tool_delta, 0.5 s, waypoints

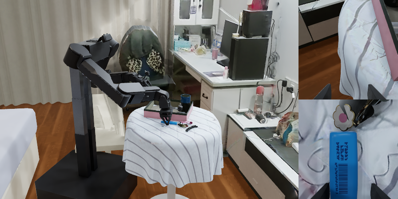R 117 775 1705, 17 98 -4, -24 0 -97, 40. L 15 695 2129, 82 50 -28, -33 1 -95, 36. Camera 788, 0 34 94, 100 0 0

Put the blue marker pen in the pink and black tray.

R500492492500500501460 L500500500500500500499
